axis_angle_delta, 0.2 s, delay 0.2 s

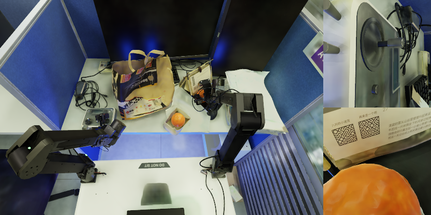R 424 -291 36, 60 19 -78, 29 -96 -2, 73. L 245 276 54, 73 49 -48, 55 -1 83, 87. Camera -193 -13 838, 56 -3 -83, -3 -100 2

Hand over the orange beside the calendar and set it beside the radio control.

right position: -1.8 0.3 6.8; rotation: 0.21 -0.92 0.34 1.7; gripper: 3.3
left position: -3.2 0.2 0.5; rotation: 0.12 0.99 -0.04 2.4; gripper: 8.7
